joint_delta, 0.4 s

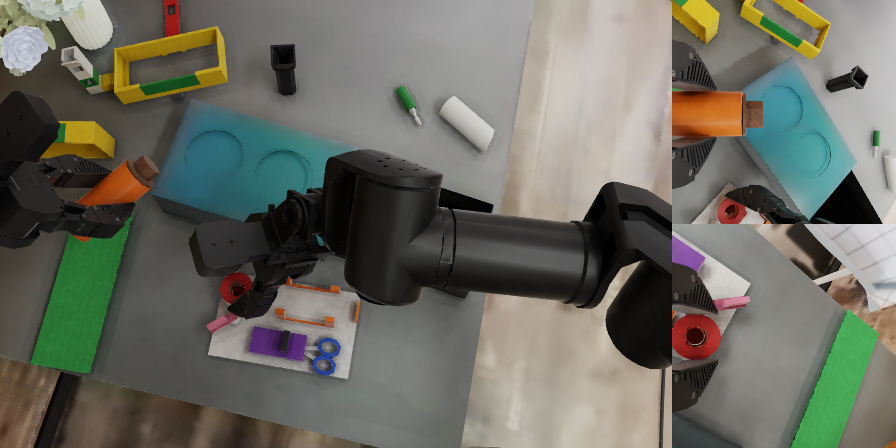R joints -69 -9 79 -88 -29 55 46, 406 190 45, -9 49 -87, 98 21 1, 43. L joints 73 104 79 -106 50 48 -47, 503 310 173, 31 -38 -87, -86 -50 -9, 43. Camera 197 81 901, 31 -4 -95, -12 -99 0

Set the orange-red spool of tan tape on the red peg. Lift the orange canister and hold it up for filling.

R505502503506503494498516 L500500500500500500500488
